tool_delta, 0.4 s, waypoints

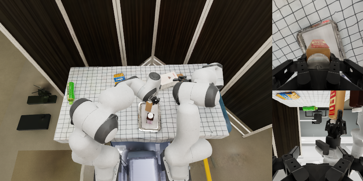R 261 991 595, -100 0 -6, 6 -1 -100, 85. L 79 1082 502, -4 100 -5, 93 1 -37, 43. Camera 1253, -2 87 49, 100 2 0

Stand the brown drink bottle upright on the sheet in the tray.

R500500500500500500501 L501508531497500485460
